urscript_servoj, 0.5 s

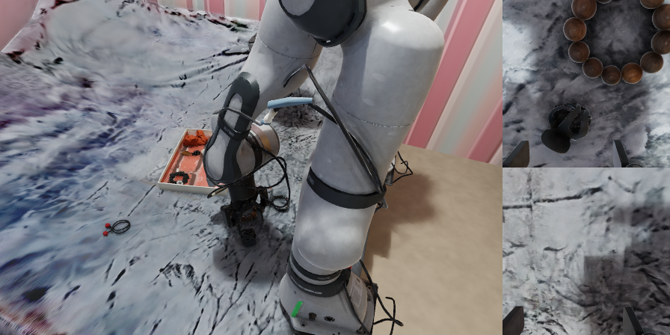R joints -5 -19 -13 -154 -6 134 -19, 374 -423 204, 0 1 -100, 9 -100 -1, 89. L joints 11 -7 -44 -170 -10 148 6, 207 187 54, -25 14 -96, -49 -87 0, 77. Camera -21 701 767, 30 -69 -66, -91 -40 0
servoj([-0.0896, -0.3336, -0.2268, -2.6821, -0.0994, 2.3436, -0.3376]) # right
rq_move(0) # right
servoj([0.1891, -0.1186, -0.7680, -2.9638, -0.1745, 2.5776, 0.1050]) # left
rq_move(34) # left

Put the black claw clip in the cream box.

servoj([-0.1148, -0.3459, -0.2590, -2.6626, -0.1217, 2.3218, -0.3938]) # right
